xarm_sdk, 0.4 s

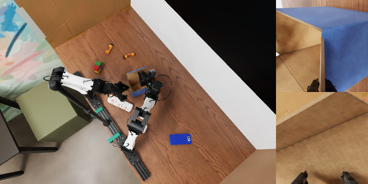R 386 116 200, 5 99 -9, 87 -9 -48, 30. L 251 101 154, 78 -19 -59, -57 15 -81, 2. Camera 56 -272 1349, 19 24 -95, 81 -59 1
right.set_servo_cartesian([385.5, 116.4, 200.3, -100.8, -60.7, 6.7])
right.set_gripper_position(266)
left.set_servo_cartesian([251.0, 100.6, 153.8, -126.2, 0.4, -104.0])
left.set_gripper_position(21)

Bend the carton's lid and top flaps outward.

right.set_servo_cartesian([399.9, 140.1, 194.2, -100.1, -60.0, 5.0])
right.set_gripper_position(264)
left.set_servo_cartesian([251.1, 100.8, 153.8, -126.2, 0.4, -104.0])
left.set_gripper_position(0)
